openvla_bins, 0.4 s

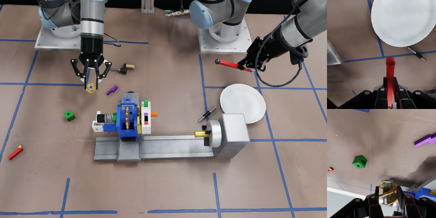R -256 -82 819, -8 97 21, 96 2 28, 35. L 270 -150 792, -48 32 81, -17 88 -45, 12. Camera 792, 5 -49 -87

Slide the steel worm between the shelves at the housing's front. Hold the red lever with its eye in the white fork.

146 131 124 111 135 123 1 115 129 115 129 125 126 0
